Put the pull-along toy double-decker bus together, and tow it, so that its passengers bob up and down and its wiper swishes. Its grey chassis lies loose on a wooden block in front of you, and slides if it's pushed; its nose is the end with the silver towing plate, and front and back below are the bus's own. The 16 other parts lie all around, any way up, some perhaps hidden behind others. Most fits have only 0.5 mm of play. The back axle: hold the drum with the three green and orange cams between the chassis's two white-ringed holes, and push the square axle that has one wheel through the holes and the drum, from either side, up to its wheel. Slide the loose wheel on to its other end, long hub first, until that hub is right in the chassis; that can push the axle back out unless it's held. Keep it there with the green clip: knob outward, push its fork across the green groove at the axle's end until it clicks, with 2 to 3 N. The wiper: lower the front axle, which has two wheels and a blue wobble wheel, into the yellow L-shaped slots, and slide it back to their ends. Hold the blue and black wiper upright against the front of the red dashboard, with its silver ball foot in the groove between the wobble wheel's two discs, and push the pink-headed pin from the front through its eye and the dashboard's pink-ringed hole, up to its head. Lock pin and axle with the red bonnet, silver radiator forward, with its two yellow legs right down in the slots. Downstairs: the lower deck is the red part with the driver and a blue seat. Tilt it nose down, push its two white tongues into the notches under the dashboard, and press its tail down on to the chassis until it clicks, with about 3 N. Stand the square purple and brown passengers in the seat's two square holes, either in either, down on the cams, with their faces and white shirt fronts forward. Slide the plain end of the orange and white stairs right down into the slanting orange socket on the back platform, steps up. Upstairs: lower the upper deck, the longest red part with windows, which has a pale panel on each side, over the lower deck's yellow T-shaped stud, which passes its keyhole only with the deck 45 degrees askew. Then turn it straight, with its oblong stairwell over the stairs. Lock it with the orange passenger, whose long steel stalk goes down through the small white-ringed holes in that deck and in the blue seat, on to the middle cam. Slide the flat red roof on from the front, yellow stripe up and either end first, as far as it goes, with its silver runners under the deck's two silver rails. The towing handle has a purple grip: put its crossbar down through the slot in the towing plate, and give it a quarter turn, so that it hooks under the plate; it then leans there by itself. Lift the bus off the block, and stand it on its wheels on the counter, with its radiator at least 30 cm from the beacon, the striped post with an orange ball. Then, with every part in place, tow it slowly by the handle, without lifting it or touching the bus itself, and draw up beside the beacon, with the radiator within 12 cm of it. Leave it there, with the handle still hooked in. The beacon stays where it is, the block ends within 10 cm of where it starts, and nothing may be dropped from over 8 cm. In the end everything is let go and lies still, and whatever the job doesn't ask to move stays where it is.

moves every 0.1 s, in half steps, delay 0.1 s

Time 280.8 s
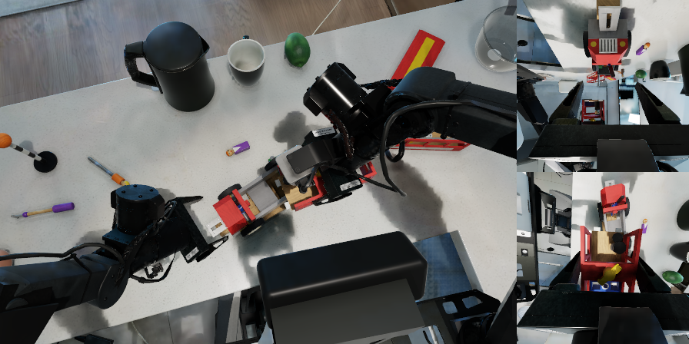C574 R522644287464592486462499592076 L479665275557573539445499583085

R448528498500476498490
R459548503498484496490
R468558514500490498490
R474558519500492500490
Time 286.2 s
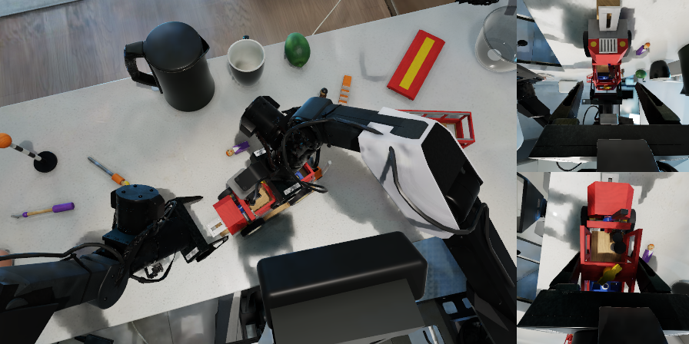C574 R503675290470593479444500583076 L479665275557573539445499583085

R495500495
R493500495
R491500495
R495500495
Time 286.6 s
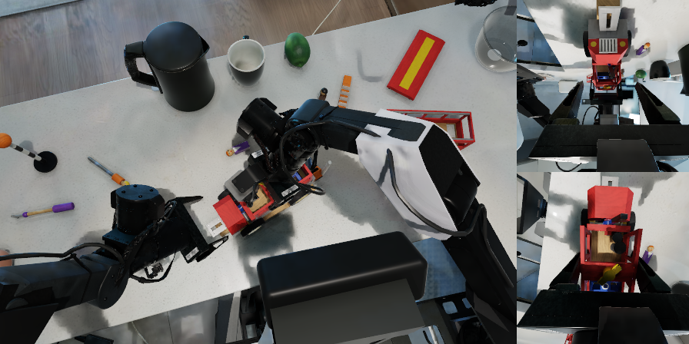C574 R502675290470593480444500583076 L479665275557573539445499583085

R496500498
R497500496
R496500498
R497500496
R496500498
R496500498
R496500498
R496498498
R496498498
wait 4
R504502502497500508490
R507504507492500513490
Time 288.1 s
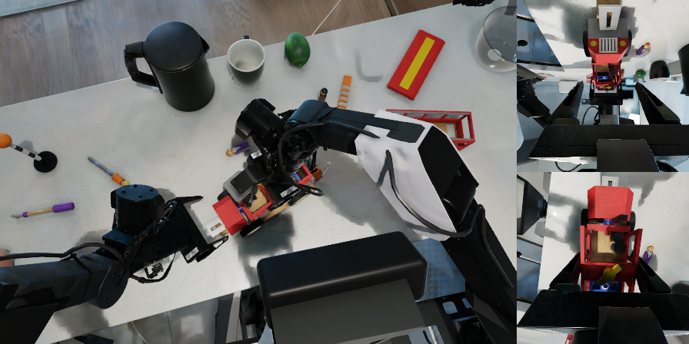C574 R501675289468593479444500583076 L479665275557573539445499583085

R511506509495502507490
R517506512493502507490
R518506514490502513490
R519508512491504511490
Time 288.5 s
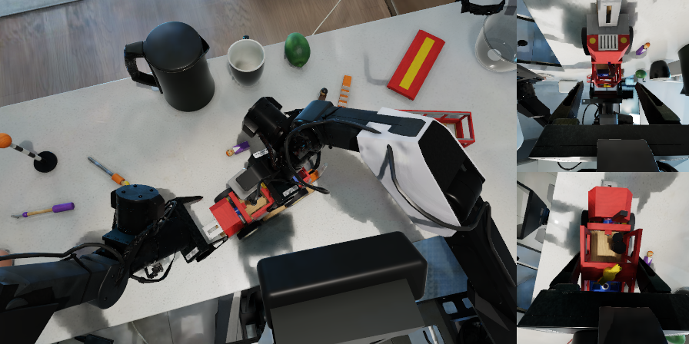C574 R501676289461588474443500582076 L479665275557573539445499583085

R518508514497504506490
R517506512
R515506512
R515506512
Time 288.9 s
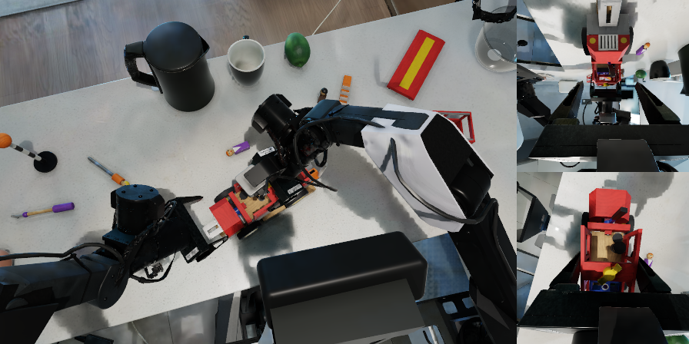C574 R501677289456585471443499582076 L479665275557573539445499583085

R515506512
R515506512
R515506512
R513506512
R513506510
R509504507
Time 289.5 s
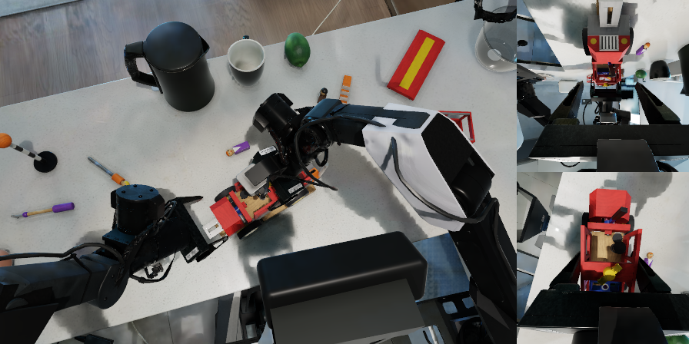C574 R502677290456585471444499583076 L479665275557573539445499583085

R507504505
R505504505
R506504503
R504504502
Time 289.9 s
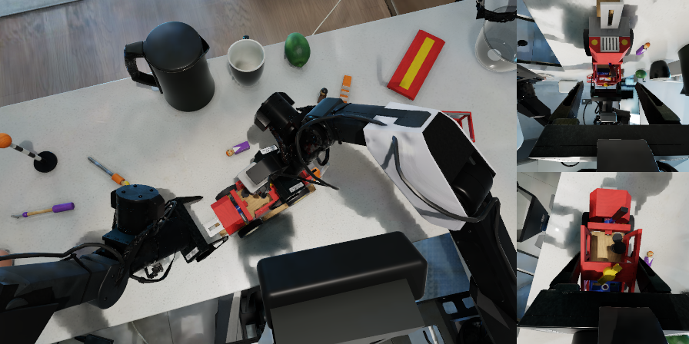C574 R502677290456585471444499583076 L479665275557573539445499583085

R504502502
R504502502
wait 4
R504504502500500500514
R506508503498500498512
R502506502498500500510
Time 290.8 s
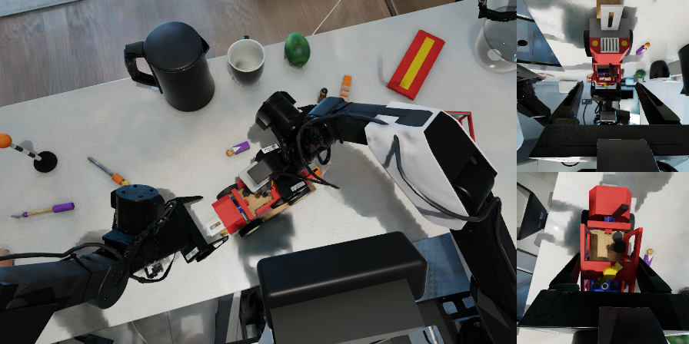C574 R504678292458587473445499583081 L479665275557573539445499583085

R486496486495496505500
R491460491495496507500
R504428502495498507500
R508422517497514506495
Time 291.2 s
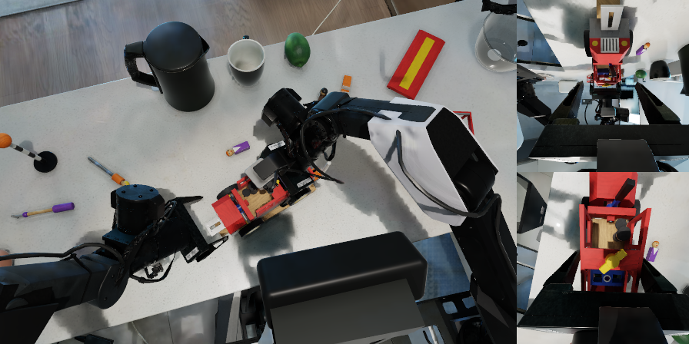C574 R508677293461588472445502583087 L479665275557573539445499583085

R506424531500528504495
R503448527500534502490
R497462524500534500493
R493466521500534500490
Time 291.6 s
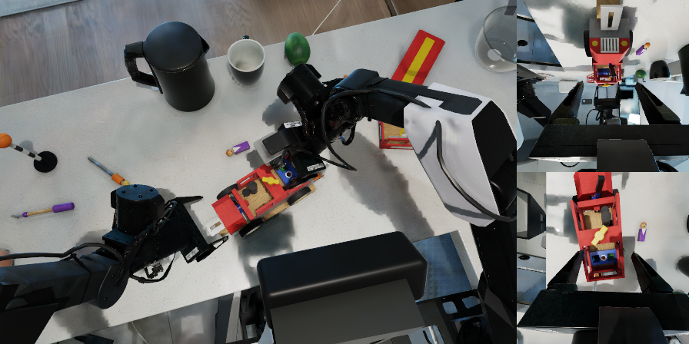C574 R513667301459590482464502593078 L479665275557573539445499583085

R491466523498534502493
R491464525500534502490
R495466524500532500493
R493466521498532502490
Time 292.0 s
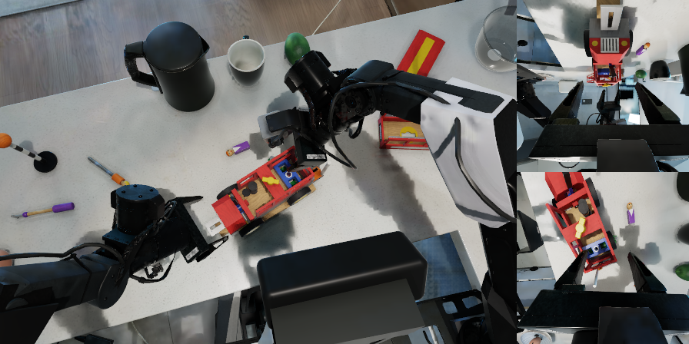C574 R516664307462592494490502599066 L479665275557573539445499583085

R493468521498534502493
R493474523500534500489
R493478521498532500492
R494482519498532502490
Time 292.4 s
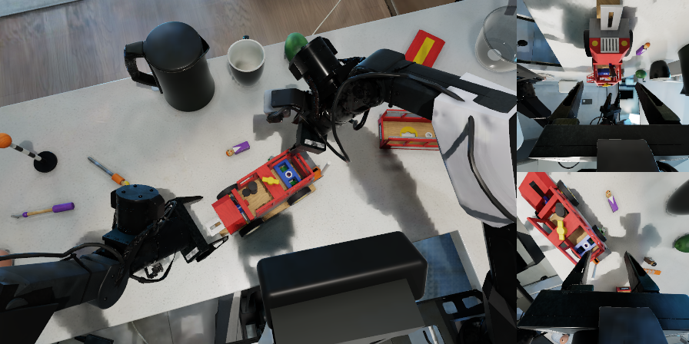C574 R519660314467594505517501599053 L479665275557573539445499583085

R493484521500534504493
R493492521500532504489
R491494523501532506492
R493500521501534506495
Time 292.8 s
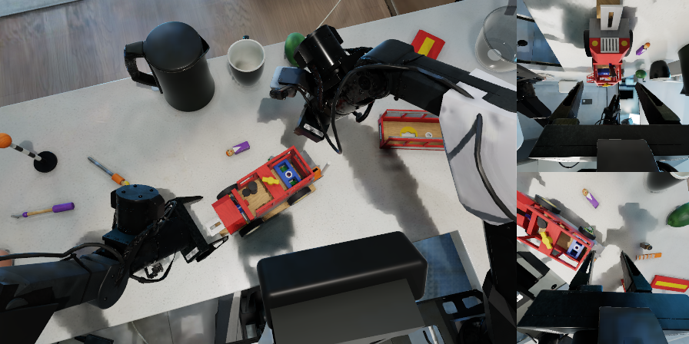C574 R522658321472595515543498590040 L479665275557573539445499583085

R496506518500534504500
R496512516499532506500
R496514518501532508500
R498518518503532508500
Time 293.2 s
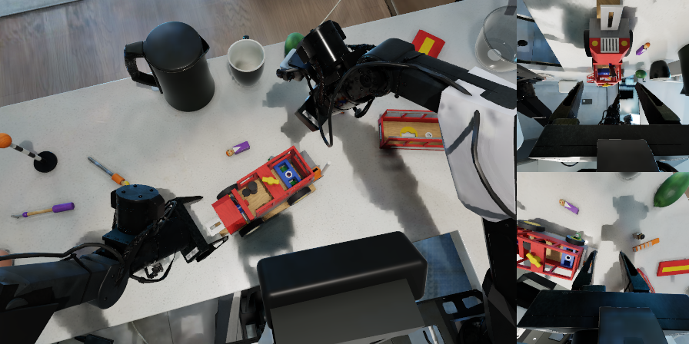C574 R526660327479594525566495575037 L479665275557573539445499583085

R498520518503532508500
R498524518503532510500
R498530518505532511500
R500536516505532511500
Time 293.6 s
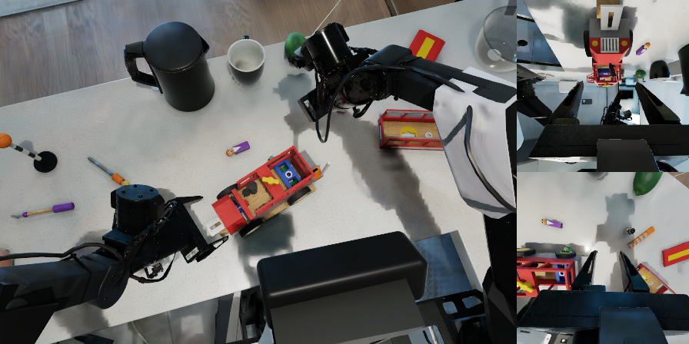C574 R530664333485593535583493555037 L479665275557573539445499583085

R498538514503532510500
R498538516505532511500
R496538516505532511500
R496538516505532511500
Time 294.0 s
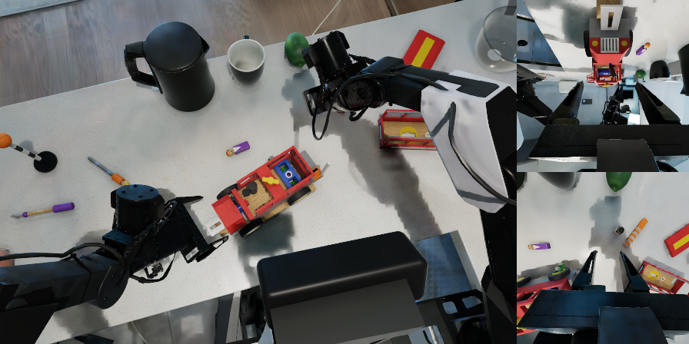C574 R535671339493590543595493530037 L479665275557573539445499583085

R496538518505530511500
R487524507503514510500
R485522506503512510500
R485518508503518510500
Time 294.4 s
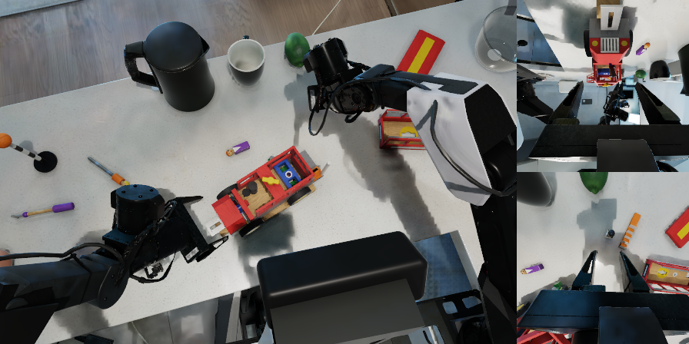C574 R538677343501588548599494510037 L479665275557573539445499583085

R484520512503518510500
R479514504501508510500
R478512499501506510500
R478510501501506510500
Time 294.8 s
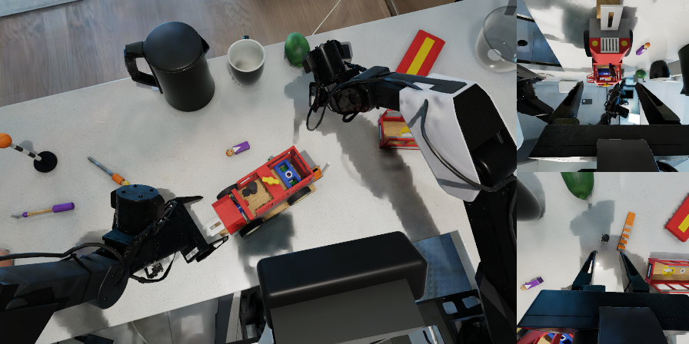C574 R540680346506586550600495497037 L479665275557573539445499583085

R480512502501506510500
R480514502501506508500
R480512502501506508500
R478512501501506510500
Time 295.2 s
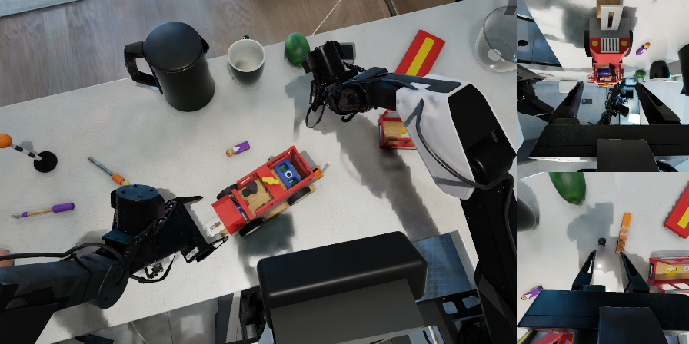C574 R542682348509585551599496489037 L479665275557573539445499583085

R476508499501504510500
R472504497499500510500
R470500494499496510500
R470500494499496508500
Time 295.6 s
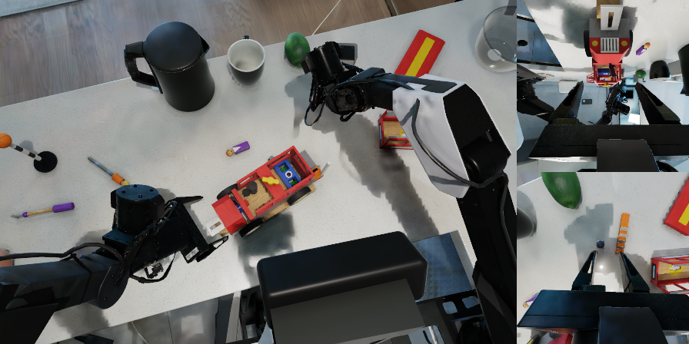C574 R542683349511585552599497484037 L479665275557573539445499583085

R471500492499496508500
R471500492499494508500
R477502491497496506500
R482500496
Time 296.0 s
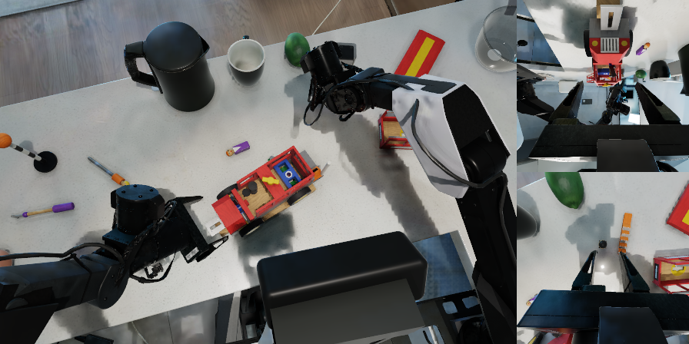C574 R541683349509585552599499485037 L479665275557573539445499583085

R490502497
R496500498
hold
hold
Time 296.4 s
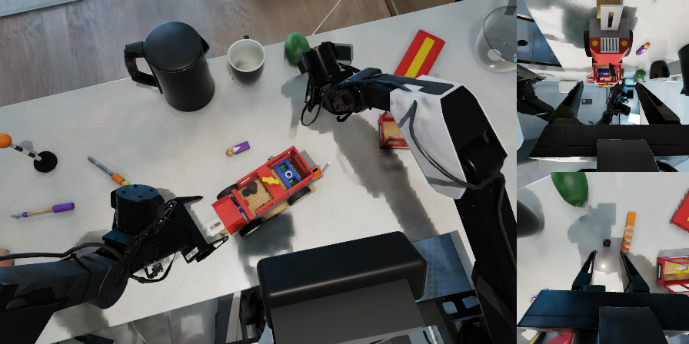C574 R539683348508585551599500485037 L479665275557573539445499583085

R499518508500498500500
R500534514498496498500
R504540515
R508536515
R510526517498502496500
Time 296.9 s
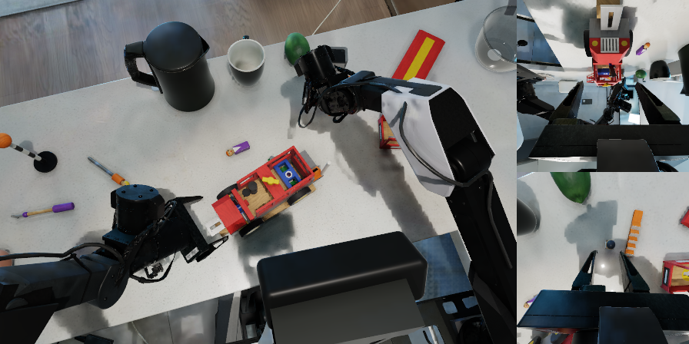C574 R538688350507586551599499487037 L479665275557573539445499583085

R508522515
R507520511
R509518509
R509512509
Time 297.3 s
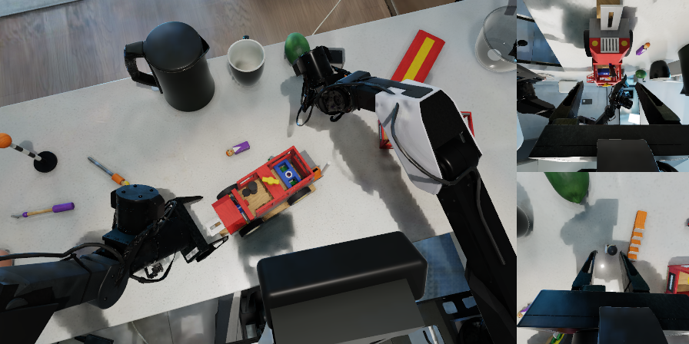C574 R538692352508586550599498487037 L479665275557573539445499583085

R509510509
R509512509
R509514509
R509512505498500498464
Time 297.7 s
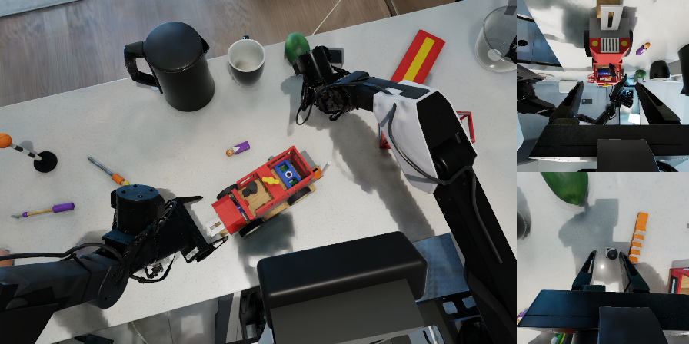C574 R539694353508586550599498487037 L479665275557573539445499583085

R508506503498500498464
R506502503500500498478
R506500503500500500485
R506502503500500500485
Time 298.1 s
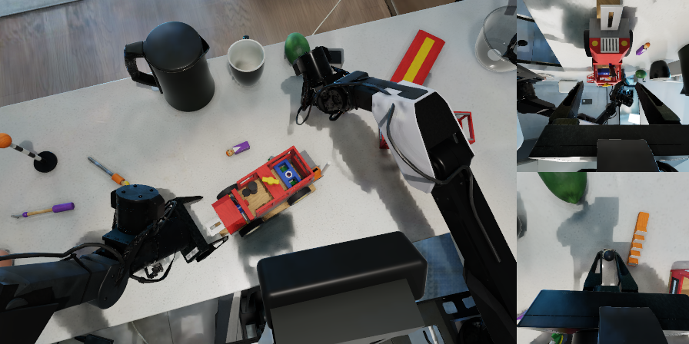C574 R539695354509586550599498487016 L479665275557573539445499583085

R506500503500500498485
R506500503
R504500502
R504500500
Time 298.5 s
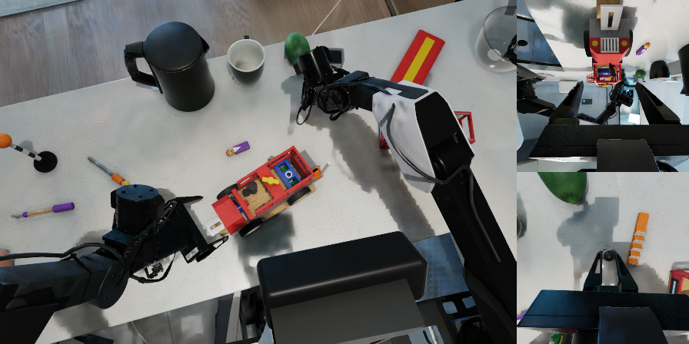C574 R539695354508586550599497488016 L479665275557573539445499583085

hold
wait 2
R494456497502500502490
R489412495
R474384481502490504490
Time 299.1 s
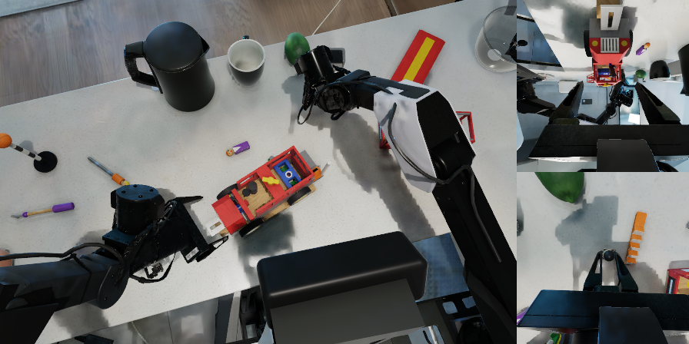C574 R540693353510587548599495487016 L479665275557573539445499583085

R453374470505480507490
R445396437503470508490
R442422414499464508490
R452444414499466506490
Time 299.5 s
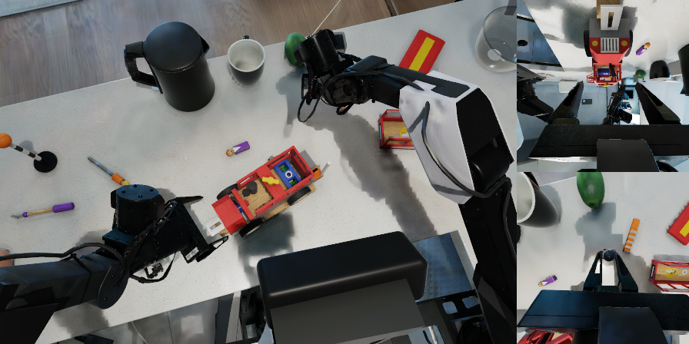C574 R534673345500586550600499501016 L479665275557573539445499583085

R458452427501472506490
R464460433501474506490
R473472454499482506490
R471472452499482506490
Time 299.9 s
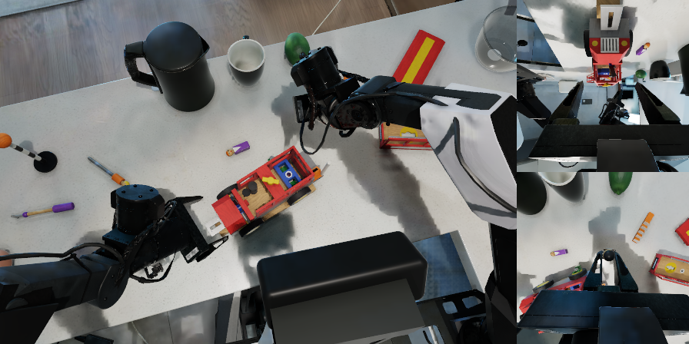C574 R527665332489586549598501520016 L479665275557573539445499583085

R468470444502478504490
R462462433501474506490
R469468454501482506490
R473472452501482506490
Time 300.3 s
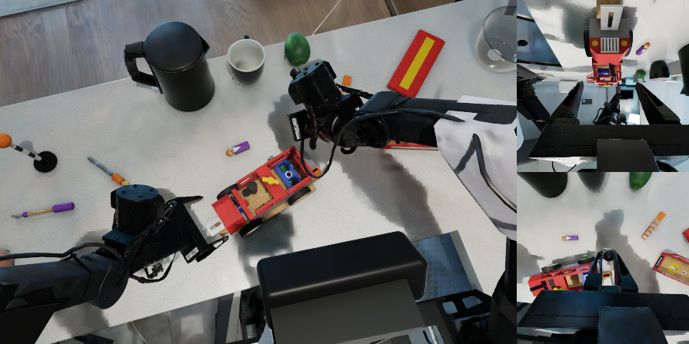C574 R522660322481586547594503533016 L479665275557573539445499583085

R469476442501476506490
R466474433499474506490
R473476452501482506490
R480492463501486506490
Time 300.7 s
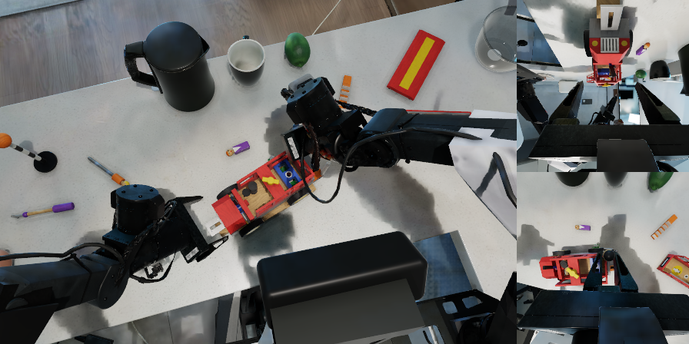C574 R518657312472586544589505546016 L479665275557573539445499583085

R486506466500488504490
R488512464500488502490
R487508470500490504490
R489502475500490504490
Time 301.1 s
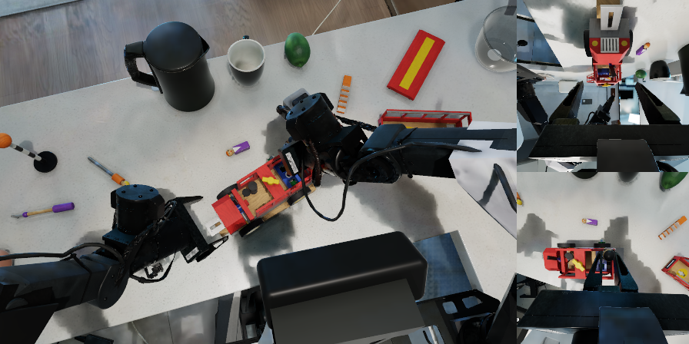C574 R516658307468585542585506552016 L479665275557573539445499583085

R490500481502492504490
R490498483502494504490
R490500481500494504490
R490500481500494504490
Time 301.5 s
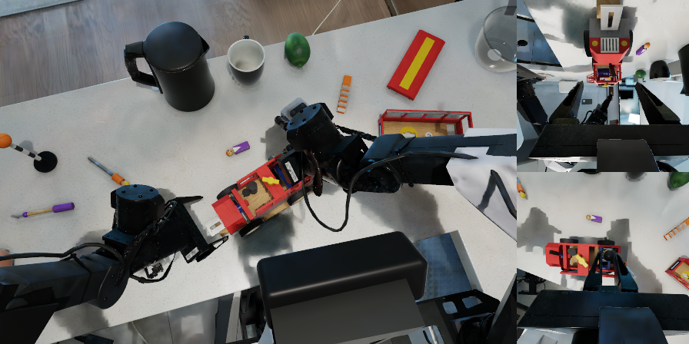C574 R515660304466585540583507556016 L479665275557573539445499583085

R492500485502494502490
R493496489
R495494493
R494494497
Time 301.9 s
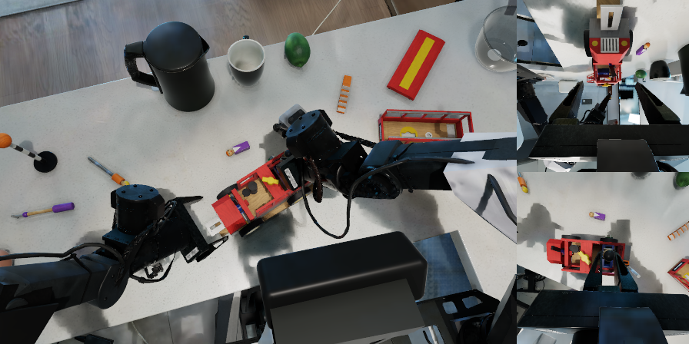C574 R514661301464585539581507558016 L479665275557573539445499583085

R494494497
R494494497
R496496498
R498496500
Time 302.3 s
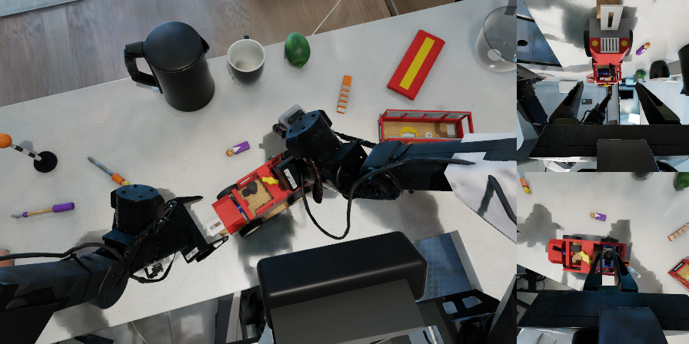C574 R514660301464584540581507558016 L479665275557573539445499583085

hold
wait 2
R502516504494500497490
R503534510491500493490
R505528513495502493490
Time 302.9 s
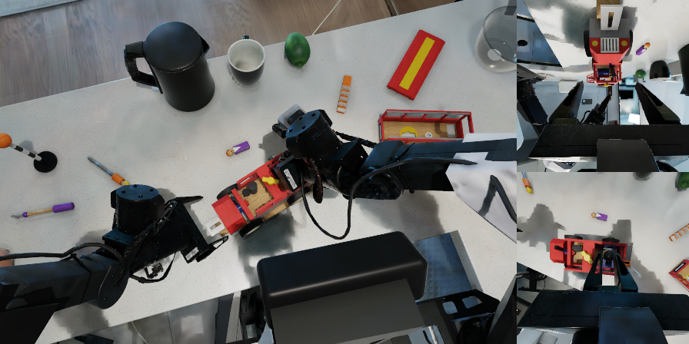C574 R514660301463585538580508559016 L479665275557573539445499583085

R507536507497502494490
R504532500
R504532502
R506528501
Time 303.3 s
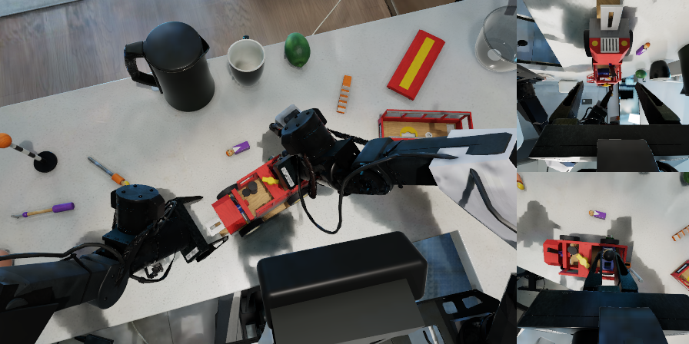C574 R513665302465586537581507558016 L479665275557573539445499583085

R506524501
R504520502
R504524500
R504526500
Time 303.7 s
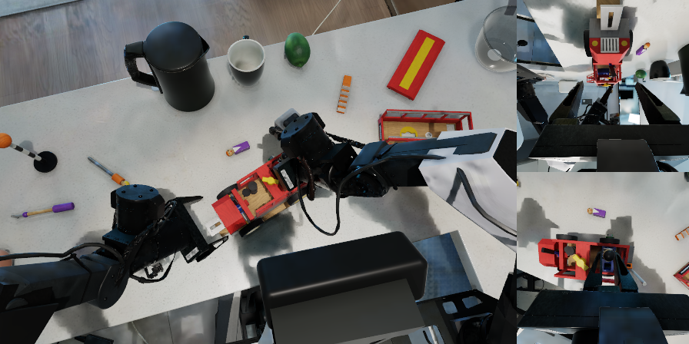C574 R514668302465586538581507558016 L479665275557573539445499583085

R506526501
R504520502
R504512502
R504508502
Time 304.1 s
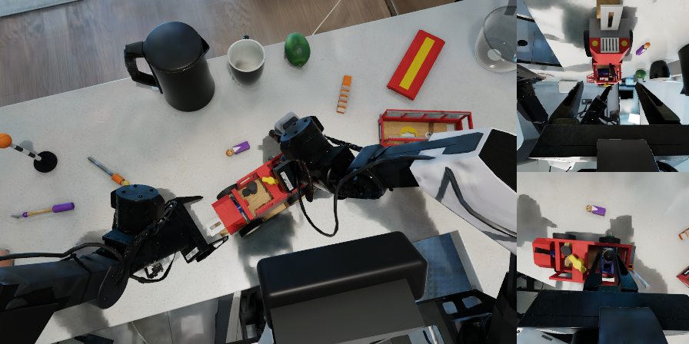C574 R514671302466586537581507558016 L479665275557573539445499583085

R504506502
R504506502
R504506502
R502506500
R502504500
hold
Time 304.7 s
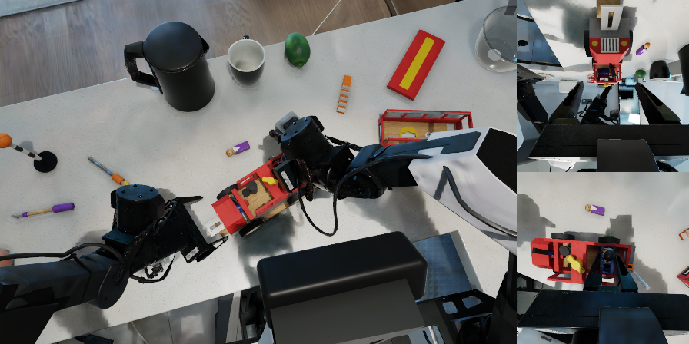C574 R514671302466586537581507558016 L479665275557573539445499583085

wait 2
R500506500
R500512500
R500512498
R502508498
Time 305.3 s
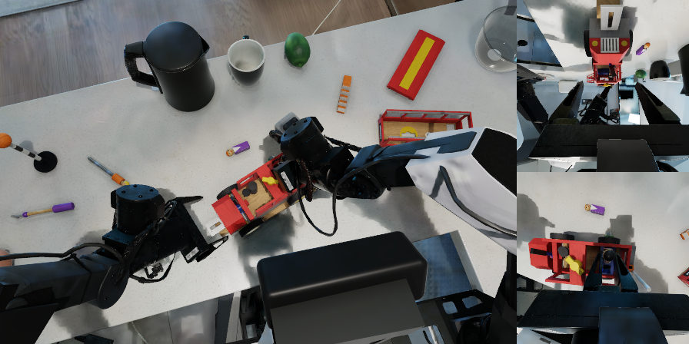C574 R514673303466586537581507558016 L479665275557573539445499583085

R500504500
R500508500
R500510500
R502514498
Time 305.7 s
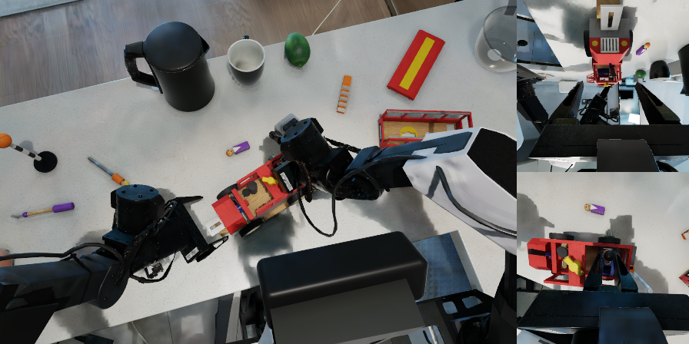C574 R514673303466586538581507558016 L479665275557573539445499583085

R502516498
R502516498
R502516496
R504516497
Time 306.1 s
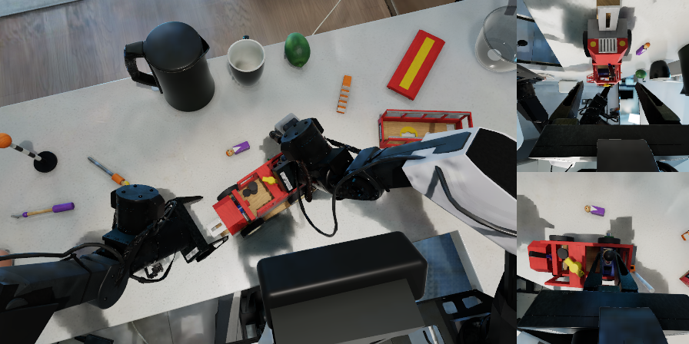C574 R514673303465586538581507558016 L479665275557573539445499583085

R504516497
R504516497
R505516495
R505516495
R505516495
R505516495
R505516495
R505516495
R505516495
R505516495
R502510498496494498490
R502502500496492498490
R504498500498494498490
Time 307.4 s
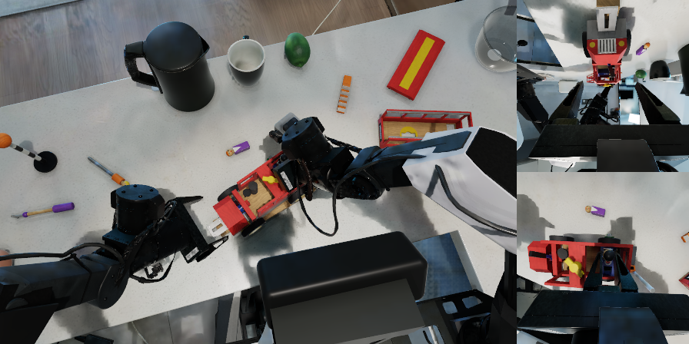C574 R514673303464585537580508560016 L479665275557573539445499583085

R506496499
R506496503
R505494507500500500490
R505498507
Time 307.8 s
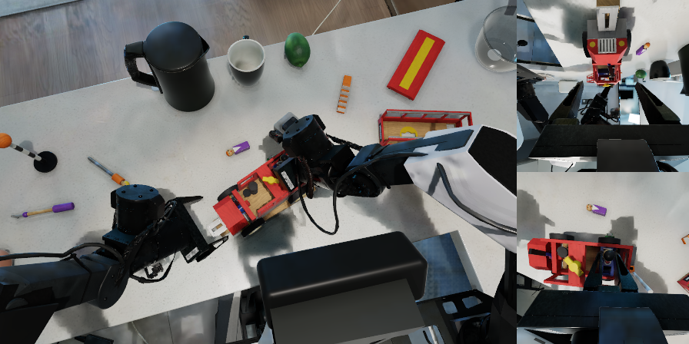C574 R514673303463586536578508562016 L479665275557573539445499583085

R503502506
R499502506
R496502503
R494502503
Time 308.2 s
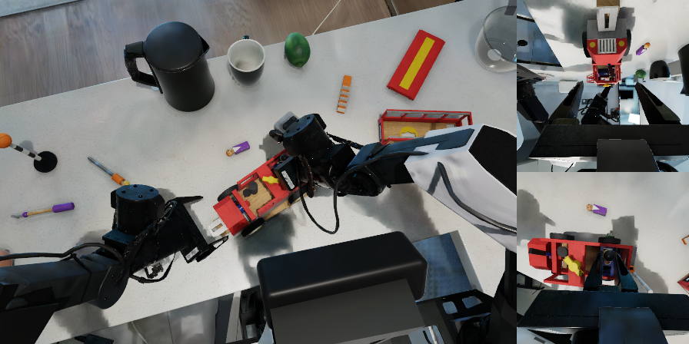C574 R514673304463586535578508562016 L479665275557573539445499583085

R492502499
R493504495
R495506491498500498490
R495504489
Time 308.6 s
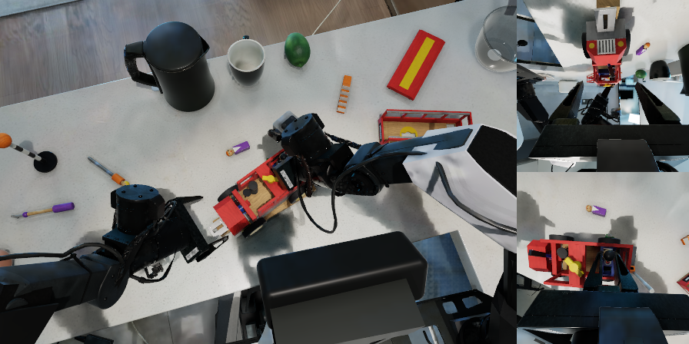C574 R513673304464586536579507561016 L479665275557573539445499583085

R497500490
R501498492
R505500493
R507500493
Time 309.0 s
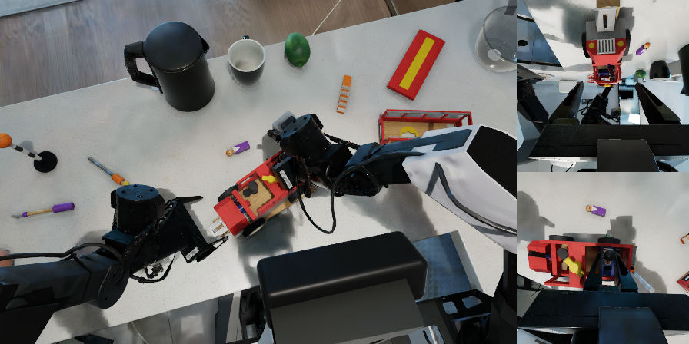C574 R513673304464586537579507561016 L479665275557573539445499583085

R507500493
R504504497
R502506500
R500510502
